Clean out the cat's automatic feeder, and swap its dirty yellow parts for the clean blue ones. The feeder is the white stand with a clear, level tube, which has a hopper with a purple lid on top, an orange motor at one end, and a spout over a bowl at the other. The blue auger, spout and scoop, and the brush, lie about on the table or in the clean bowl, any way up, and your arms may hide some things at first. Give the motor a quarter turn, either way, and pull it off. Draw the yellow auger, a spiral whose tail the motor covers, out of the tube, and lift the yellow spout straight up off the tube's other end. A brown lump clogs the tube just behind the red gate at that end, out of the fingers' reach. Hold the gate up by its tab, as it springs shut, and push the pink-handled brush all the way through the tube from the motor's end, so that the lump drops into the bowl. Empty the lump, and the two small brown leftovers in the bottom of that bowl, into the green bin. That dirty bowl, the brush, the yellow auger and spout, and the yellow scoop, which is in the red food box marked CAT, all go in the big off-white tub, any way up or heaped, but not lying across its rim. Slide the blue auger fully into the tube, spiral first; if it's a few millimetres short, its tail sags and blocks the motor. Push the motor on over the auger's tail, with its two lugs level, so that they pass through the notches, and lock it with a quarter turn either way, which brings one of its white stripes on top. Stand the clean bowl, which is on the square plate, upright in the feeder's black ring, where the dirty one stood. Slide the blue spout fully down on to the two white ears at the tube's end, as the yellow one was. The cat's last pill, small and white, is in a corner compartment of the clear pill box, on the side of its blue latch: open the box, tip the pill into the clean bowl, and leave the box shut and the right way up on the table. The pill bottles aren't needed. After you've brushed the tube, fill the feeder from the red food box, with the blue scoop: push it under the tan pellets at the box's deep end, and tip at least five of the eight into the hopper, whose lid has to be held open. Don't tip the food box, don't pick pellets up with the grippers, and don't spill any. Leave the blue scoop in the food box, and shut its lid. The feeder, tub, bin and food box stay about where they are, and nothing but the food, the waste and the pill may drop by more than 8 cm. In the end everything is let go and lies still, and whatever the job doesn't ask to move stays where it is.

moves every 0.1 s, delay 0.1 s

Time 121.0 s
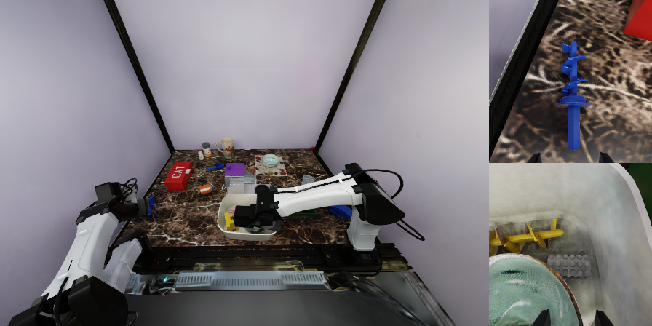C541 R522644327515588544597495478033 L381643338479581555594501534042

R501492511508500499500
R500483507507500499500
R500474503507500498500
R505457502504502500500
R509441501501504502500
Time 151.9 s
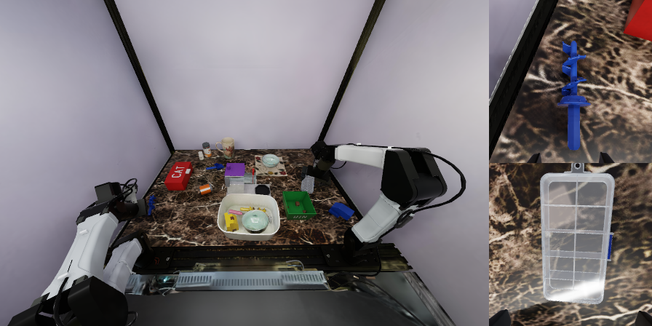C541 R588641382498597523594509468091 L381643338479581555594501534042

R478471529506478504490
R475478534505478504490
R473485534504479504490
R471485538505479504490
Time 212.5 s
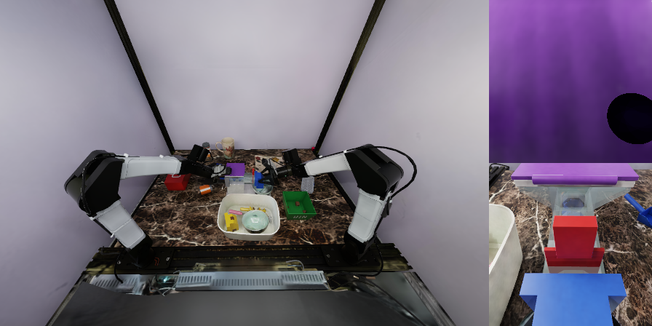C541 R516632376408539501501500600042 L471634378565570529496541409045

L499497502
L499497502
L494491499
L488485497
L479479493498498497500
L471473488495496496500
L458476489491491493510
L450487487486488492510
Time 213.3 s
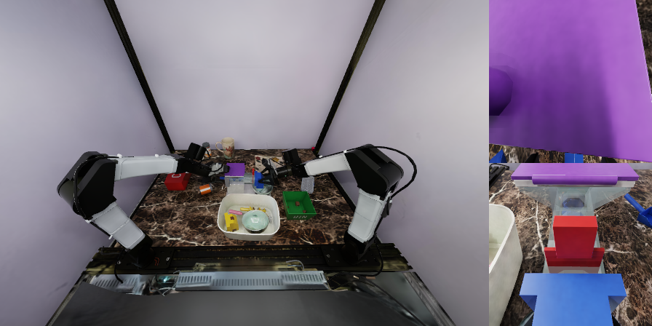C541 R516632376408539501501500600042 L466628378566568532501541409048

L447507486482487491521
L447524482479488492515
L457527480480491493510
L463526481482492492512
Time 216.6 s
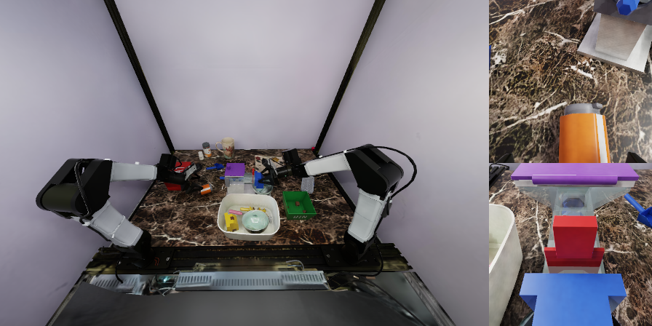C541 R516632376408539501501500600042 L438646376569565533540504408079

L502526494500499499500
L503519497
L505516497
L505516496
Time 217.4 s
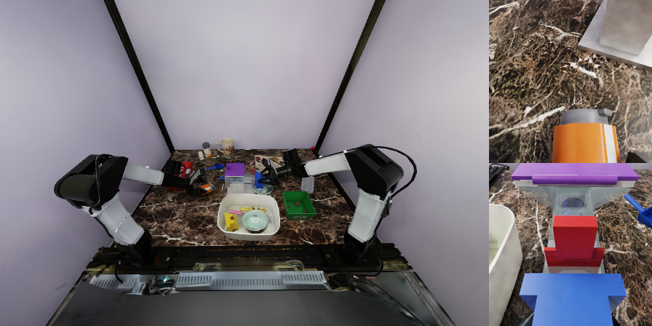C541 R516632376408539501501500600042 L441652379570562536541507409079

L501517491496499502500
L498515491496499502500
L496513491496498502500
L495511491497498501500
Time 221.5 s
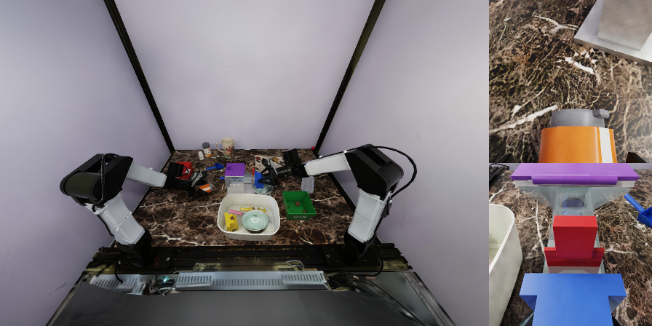C541 R516632376408539501501500600042 L442655378569564535541505409079

L499503496
L499502497
L499502497
L499502497
L499502497
L499502497
L499501498
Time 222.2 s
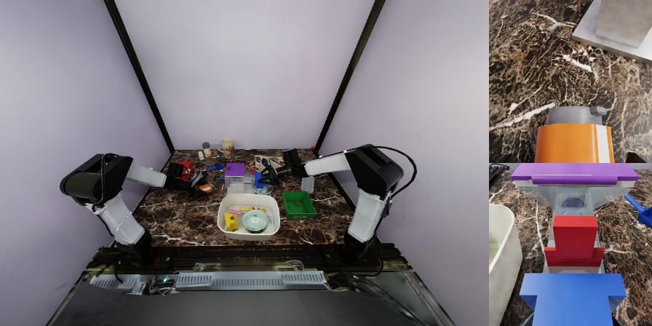C541 R516632376408539501501500600042 L442656377569564534541504409079

L499501498
hold
L500499500501500500492
L500499500501500500492
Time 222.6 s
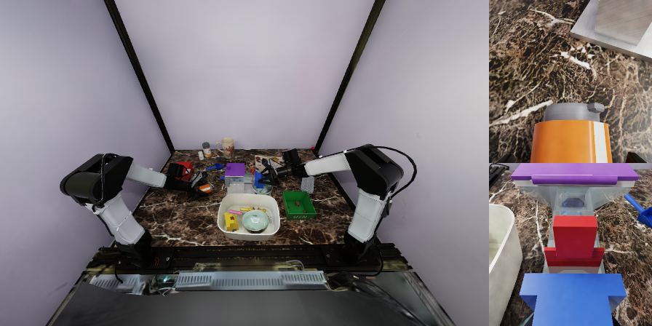C541 R516632376408539501501500600042 L442656376568565533541504409077

L500499500501500500484
L500498501501500500484
L500498501501500499484
L500497502501500499484
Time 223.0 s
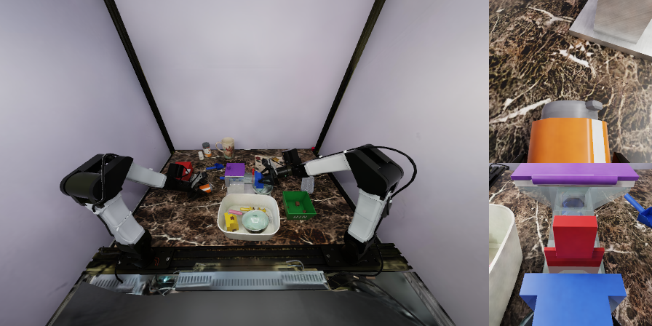C541 R516632376408539501501500600042 L442656376568565533541503409055

L500497501501500499484
L501497502501500499484
L500497502501500499484
L500497502501500499492
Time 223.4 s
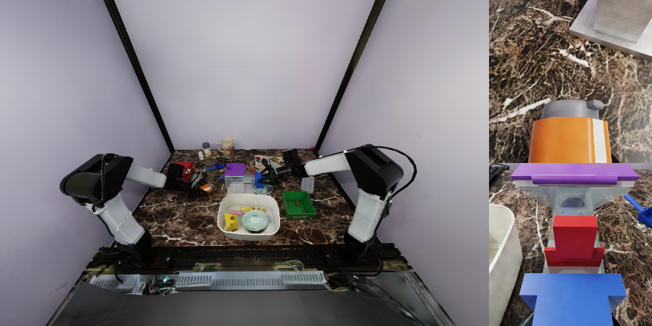C541 R516632376408539501501500600042 L442656376568565533541503409048

L501497502502500500492
L501497502502500500492
L501497502
L500497502
L499497502
L500497502
L500497502
L500497502
L500497502
L500497502
L500497502
L500497502
L500497502
L500497502
L500489502503501500490
L500480502505502500490
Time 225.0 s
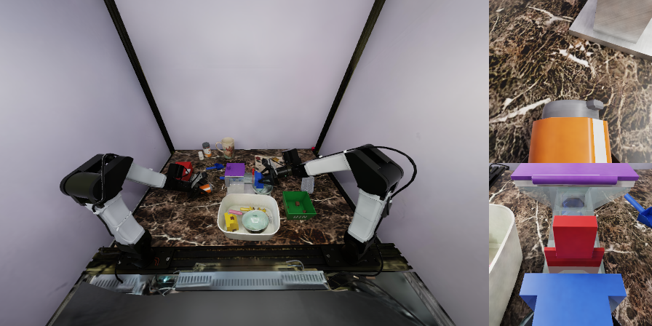C541 R516632376408539501501500600042 L442656376568565533541503409048

L500475502511505501490
L501471504517509502490
L502470505522512503490
L502473504523514503490
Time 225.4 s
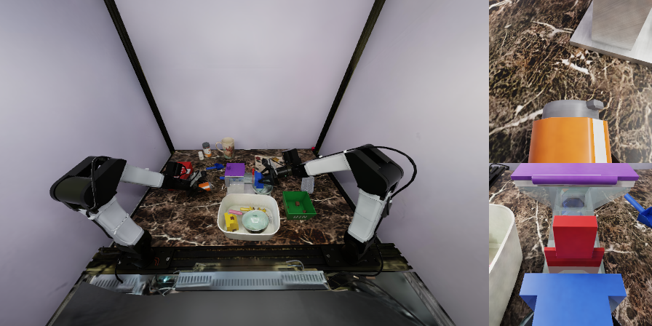C541 R516632376408539501501500600042 L442650377568563537536515408048

L502472504525515503490
L502469505526515503490
L504467506527516502490
L506464507528517501490
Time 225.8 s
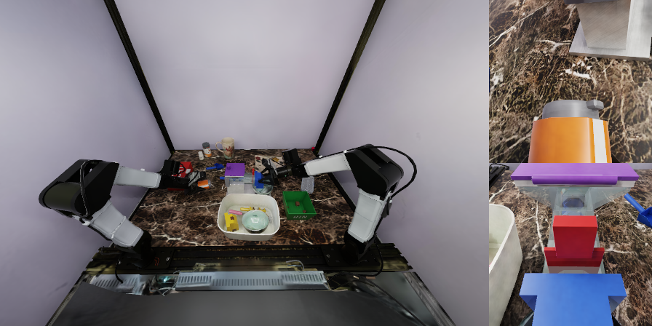C541 R516632376408539501501500600042 L441645377569560541522537410048

L508466506529518501490
L510466506529518500490
L512468506530517500490
L513471505529517500490
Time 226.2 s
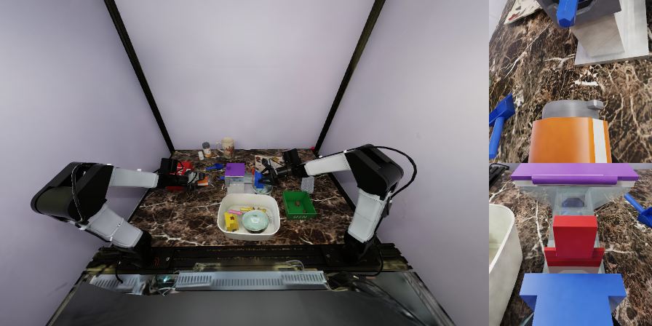C541 R516632376408539501501500600042 L442640379572553544509556417048

L518475503525515499490
L523478502521513499490
L521480502516510498490
L521483501512508497490
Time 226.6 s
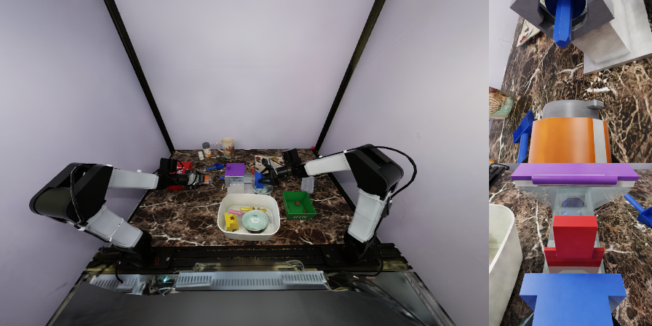C541 R516632376408539501501500600042 L446638379575549545501567425048

L517486502508505497490
L516488503507503497490
L513490503505503497490
L512491504504501497490
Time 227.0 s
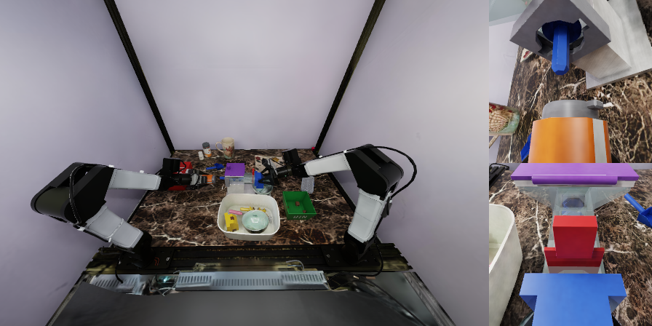C541 R516632376408539501501500600042 L450636378577546544498570429048

L511492505503500497490
L513492505503500497490
L511493505502500498490
L507494505
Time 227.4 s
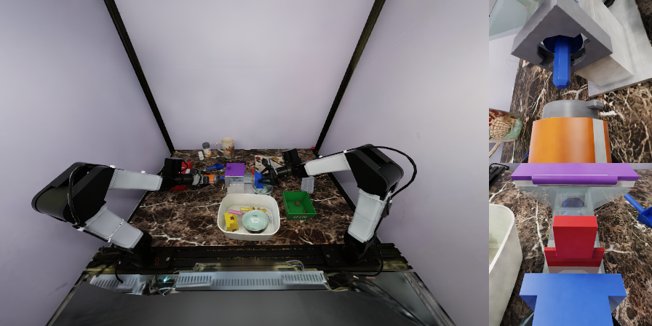C541 R516632376408539501501500600042 L452635378578545544498571430048

L505495506
L504495506
L504494505502500497490
L504494505502500497490
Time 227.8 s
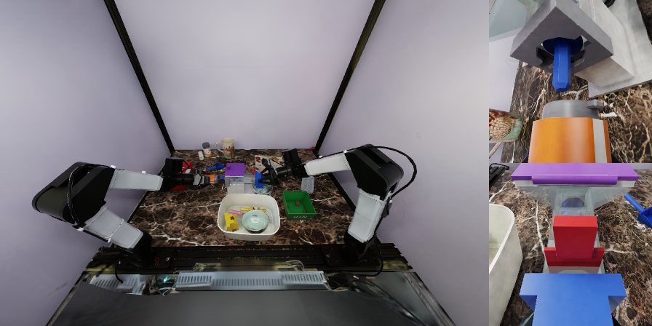C541 R516632376408539501501500600042 L452635379577546545498571430048

L505494505502500497490
L504495505501500497490
L504495505
L504495504
L504495504
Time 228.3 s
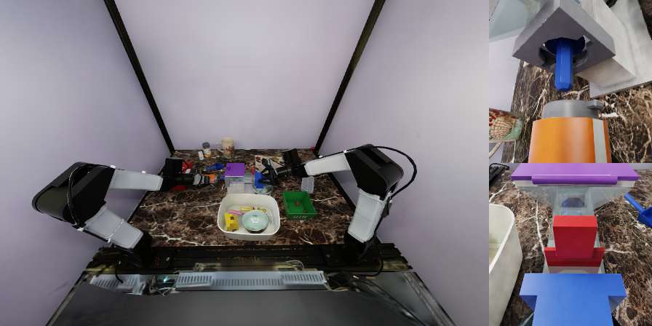C541 R516632376408539501501500600042 L452635379577545545499571430048

L504495504
L504495504
L504495504
L504495504
L504495504
L504495503
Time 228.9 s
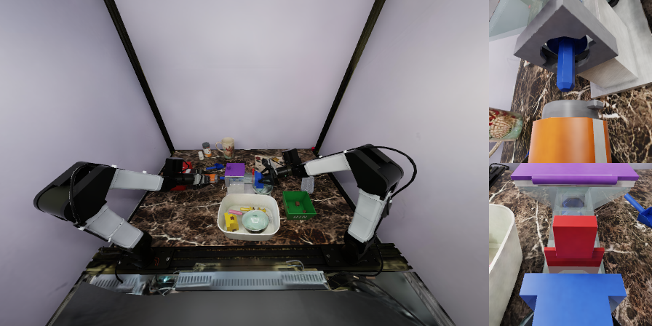C541 R516632376408539501501500600042 L453635379577545545500571430048

L503495502
L502495502
L502495501
L502495501
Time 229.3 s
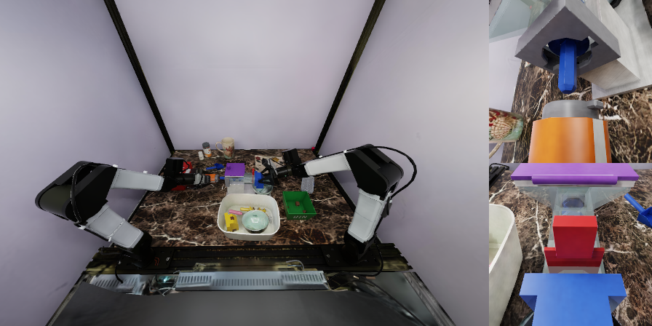C541 R516632376408539501501500600042 L453635379577544545500571430048

L502496501
L502496501
L501496501
L501496501
L501496501
L501496501
L501496501
L501496501
L501496501
L502494501502502500490
L502493502503502500490
L502493502503502500490
L502493502503502500490
L502495501502502500490
L501497501
L501497501
hold
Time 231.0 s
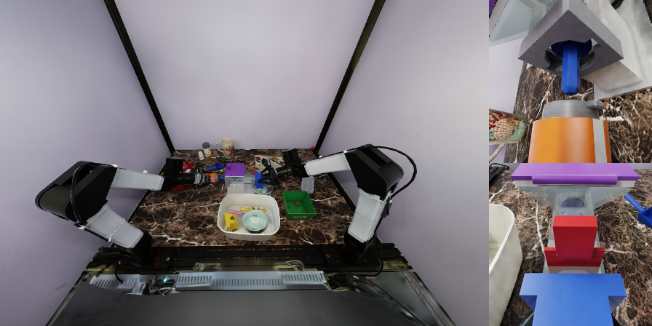C541 R516632376408539501501500600042 L453635380578544545500572431048

hold
hold
hold
hold
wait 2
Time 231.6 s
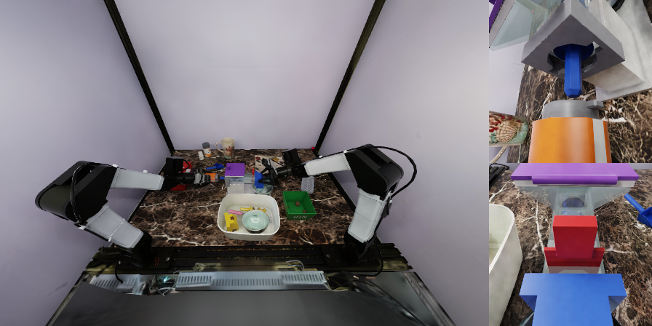C541 R516632376408539501501500600042 L454634380578543545499573432048

L500502499
L500502499
L503502498
L506501498
L509501498
L512500499
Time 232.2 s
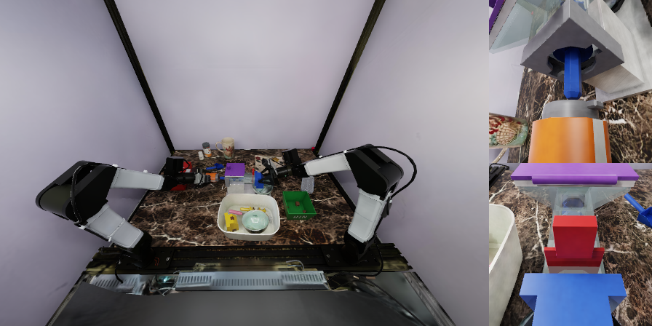C541 R516632376408539501501500600042 L455634379579543543498573432048

L511500501499497500490
L510499503499496500490
L510498503499495500490
L511498503499496500490
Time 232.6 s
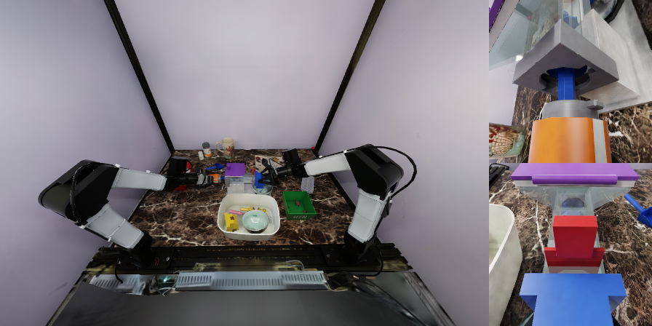C541 R516632376408539501501500600042 L459634378579544542497572431048

L511498503500496499490
L511498503500496499490
L510498503500496499490
L510498503500497499490
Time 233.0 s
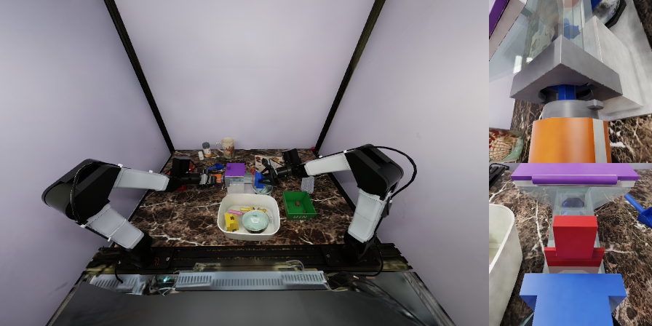C541 R516632376408539501501500600042 L462634378579544543497572431048

L508498503500497499490
L508498503
L508498503500497499490
L507498503501497499490
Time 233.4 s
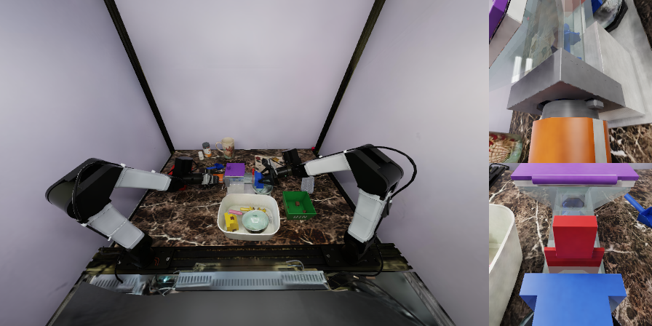C541 R516632376408539501501500600042 L464634378579544543498572430048

L510498503
L512498502
L512498502
L508500500
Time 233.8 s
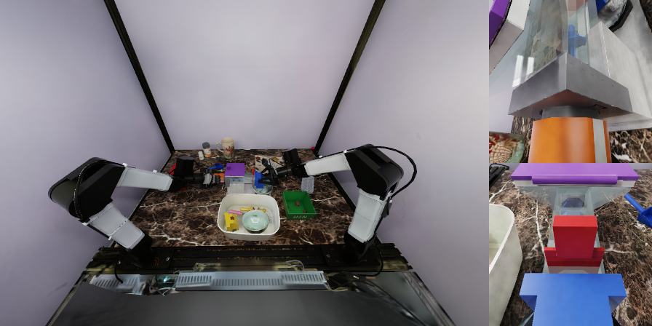C541 R516632376408539501501500600042 L466634379579543544498573431048

L503500500
hold
hold
hold
hold
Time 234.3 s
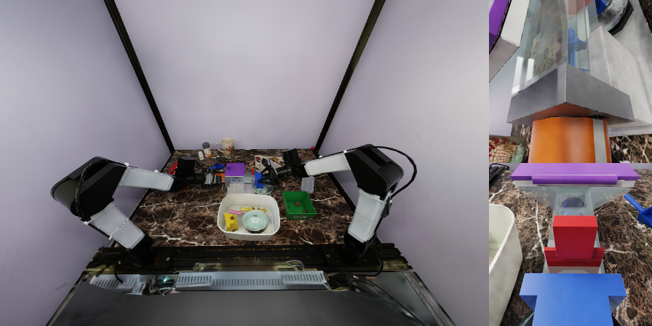C541 R516632376408539501501500600042 L466634379579543544498573431048

hold
hold
hold
hold
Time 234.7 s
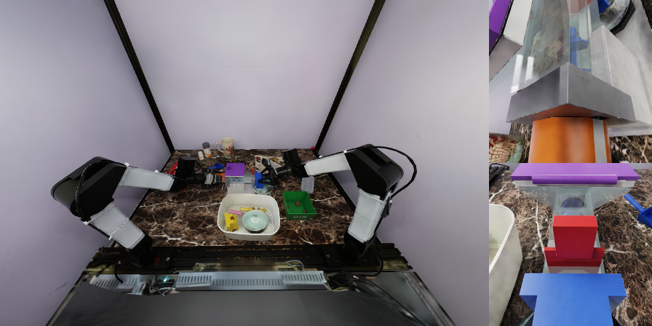C541 R516632376408539501501500600042 L466634379578544545499572430048

L501500500497500500490
L501500500493500501490
L501501499486501501490
L500502499478501502490
L500503497473502502490
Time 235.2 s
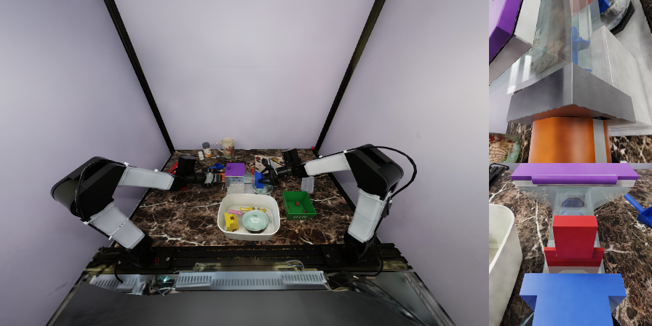C541 R516632377408539501501500600042 L467634379578547542499567426048

L500504496470501501490
L499504495469502501490
L499504494469502501490
L498503493468501501490
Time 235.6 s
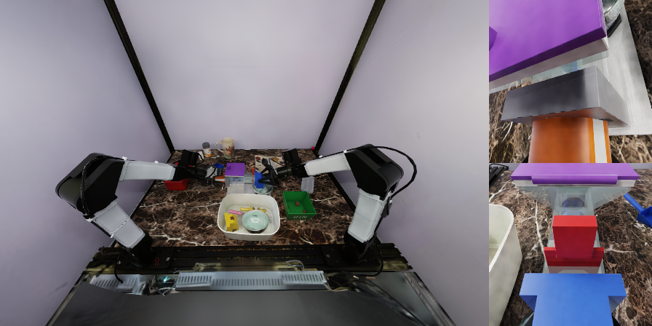C541 R516632377408539501501500600042 L467634379577558527498545411048

L498504492468501501490
L497503491468501501490
L497503490468501500490
L496503490468501500490
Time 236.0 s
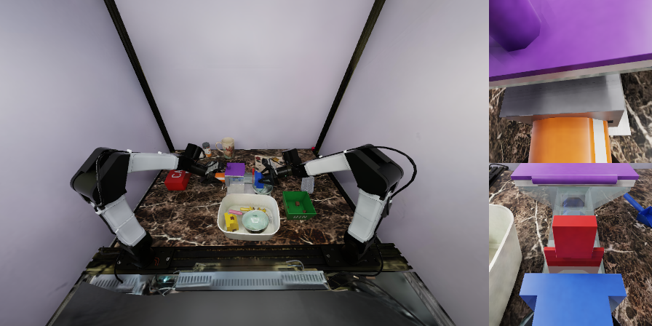C541 R516632377408539501501500600042 L467634379576564511497520402048

L496503489468501500490
L496503488467501501490
L495502487467501501490
L495502487467501501490
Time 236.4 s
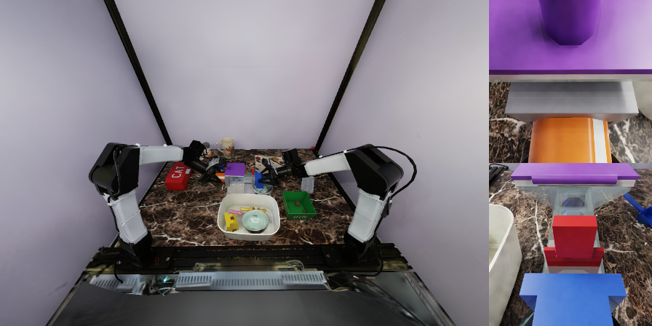C541 R516632377408539501501500600042 L467634378575565494497494400048

L495502486466501500490
L495502486466501500490
L494501485466501500490
L494501485466501501490
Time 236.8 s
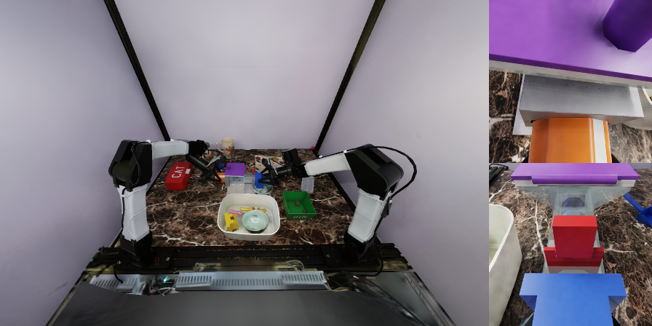C541 R516632377408539501501500600042 L467634378575562476497467406048

L494500485466501501490
L494500485466501501490
L494499485467500500490
L494499485472500500490
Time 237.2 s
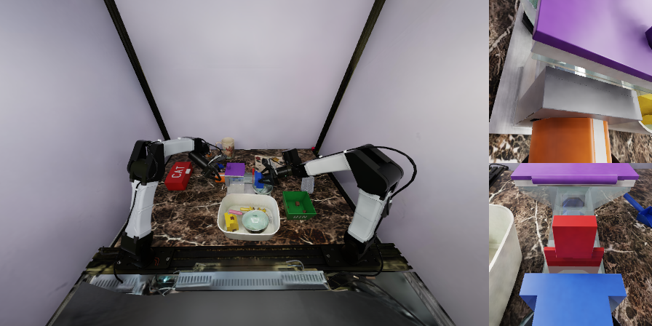C541 R516632377408539501501500600042 L466634377574555461497444417048

L495499486476500500490
L495499486482500500490
L495499487485500500490
L495500487488500500490
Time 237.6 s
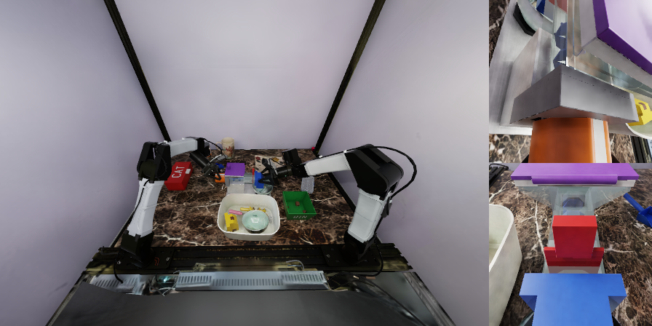C541 R516632377408539501501500600042 L466634377574550456497436423048

L495499488489500500490
L495499488488500500490
L495500488488500500490
L495499488488500500490
L495499488489500500490
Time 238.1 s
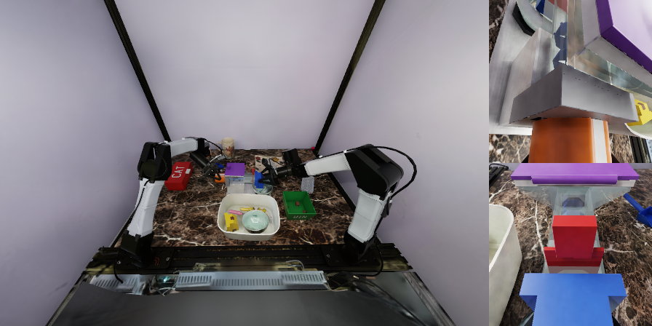C541 R516632377408539501501500600042 L466634377574550455497436424048

L495499488489500500490
L495500488489500500490
L495499488489500500490
L495499488489500500490
L495499488489500500490
R500500499500500500531 L497500491492500500490
R500500499500500500531 L498500495495500500490
R500498499500500500525 L499500498498500500490
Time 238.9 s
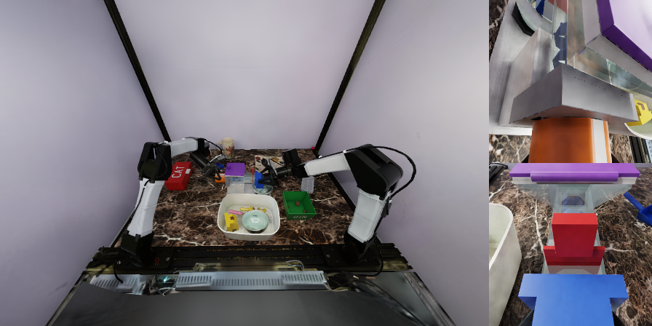C541 R515635376409541501501502600070 L466634377575549455497436424048

R502490501 L500501500500500501490
R503486503503500503500 L500501500500500501531
R503485503503499503500 L500500499499500501531
R503485502503499504500 L499500498499500501525
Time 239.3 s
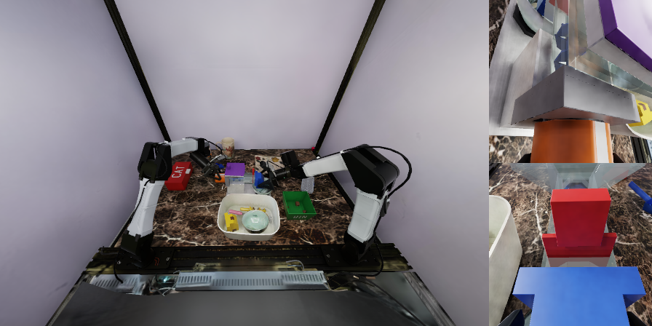C541 R515636376409542501502503600072 L468635378575550457496439421077

R502485502503499504500 L496498496496500502500
R502484503504499504500 L493498495495499502500
R502484503504499504500 L493497495494499502500
R502484503504499504500 L493497494494499502500
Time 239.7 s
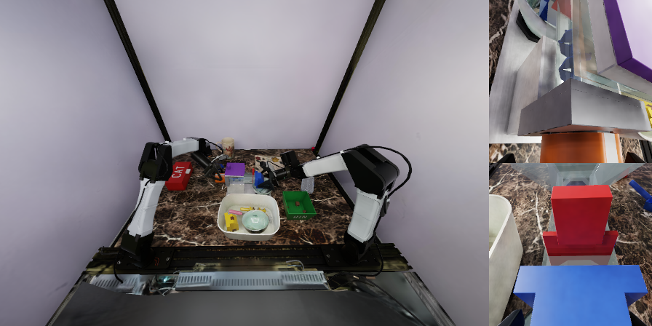C541 R515636376409542500502503600072 L468635378575551457495440420078

R506482503503502502500 L492497494494499503500
R510481503502505500500 L492497494494499502500
R517478500499510495500 L492497494494499503500
R524473497498514492500 L492497494494499503500
R529467495497518490500 L487494496496497505500
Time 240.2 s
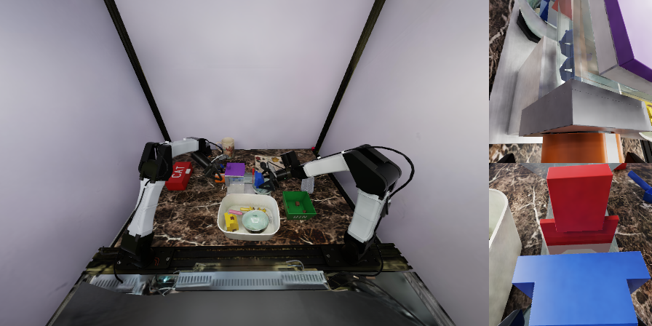C541 R518637375412548504508506600072 L468635378575551457495440420078

R533467493496520488500 L481491497498494507500
R535473490494521487500 L471486498503490511500
R537479487492522486500 L463479496507487515500
R539482484491522485500 L455471497512484517500
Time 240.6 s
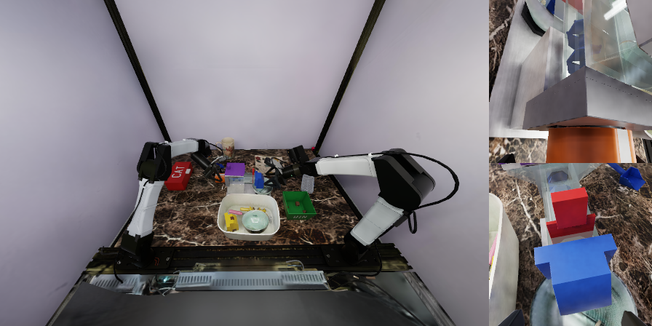C541 R526629373421559518526506596072 L466637377573556461502441419078

R539482481490522485500 L452468499515482517500
R539482479491522485500 L453476494515481518500
R539480479491523485500 L454486491513481519500
R538478480492523485500 L456492489513480520500
